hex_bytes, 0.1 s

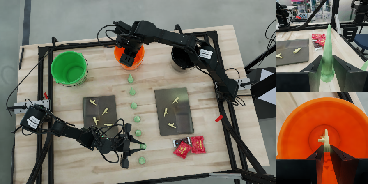R -50 919 447, -26 96 11, 39 0 92, 9. L 7 933 -5, 96 26 -7, -7 0 -100, 17. Camera 1035, -1 97 25, 100 1 0

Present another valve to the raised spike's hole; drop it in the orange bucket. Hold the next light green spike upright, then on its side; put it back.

8017FC8428037E0801FFF800800800800800800FFF
